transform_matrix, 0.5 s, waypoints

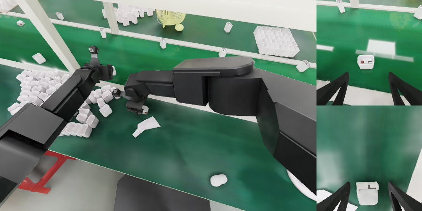R 537 114 20, 2 -1 -100, 97 -22 2, 60. L 708 287 91, 82 -7 -58, -9 -100 -1, 66. Base. Camera 218 24 593, 50 1 -87, 1 -100 0
right matrix: 0.225 0.974 0.015 0.537 0.974 -0.225 -0.006 0.114 -0.002 0.016 -1.000 0.020; gripper: 0.060
left matrix: 0.572 -0.092 0.815 0.708 -0.060 -0.996 -0.070 0.287 0.818 -0.009 -0.575 0.091; gripper: 0.066
base: 0.000 0.000 0.000

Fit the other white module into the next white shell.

right matrix: 0.227 0.974 0.009 0.534 0.974 -0.227 -0.002 0.116 0.000 0.009 -1.000 0.019
left matrix: 0.570 -0.092 0.816 0.689 -0.060 -0.996 -0.069 0.289 0.819 -0.010 -0.573 0.110; gripper: 0.067
